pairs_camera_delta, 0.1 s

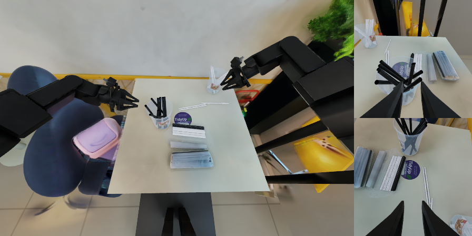R 219 -149 524, -69 40 61, -14 -89 43, 25. L -184 -67 503, 94 18 29, 0 85 -53, 25. Base. Camera 654, 3 -50 -87

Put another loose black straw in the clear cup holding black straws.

R: position x=-12 y=+12 z=+15 rotation rx=+0.2 ry=-3.8 rz=-4.1 grip=+1 | L: position x=-23 y=+8 z=-6 rotation rx=-0.1 ry=-6.9 rz=-4.1 grip=+1 | base forward=+0 left=+0 turn_left=+0.2
